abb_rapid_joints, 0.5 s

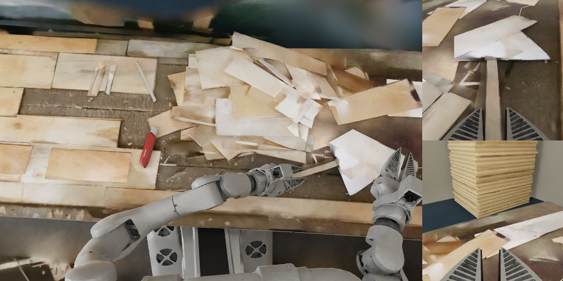R joints -139 2 47 -164 51 -28 -24, 297 -542 241, 77 -53 -34, -57 -82 0, 20. L joints 49 18 69 -114 -23 48 -6, 306 -311 18, 18 -80 -57, -98 -22 0, 25. Camera 86 14 1151, 30 -3 -95, -7 -100 1
T_ROB_R: MoveAbsJ [-138.8,1.7,47.2,-164.1,51.4,-28.4,-24.2], vmax, fine, tool0;
T_ROB_R: g_MoveTo 19.9;
T_ROB_L: MoveAbsJ [49.2,17.7,68.8,-113.6,-23.2,48.2,-5.6], vmax, fine, tool0;
T_ROB_L: g_MoveTo 25.5;

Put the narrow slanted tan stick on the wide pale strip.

T_ROB_R: g_MoveTo 20.3;
T_ROB_L: MoveAbsJ [49.2,17.8,69.0,-113.3,-23.1,47.7,-5.5], vmax, fine, tool0;
T_ROB_L: g_MoveTo 14.7;
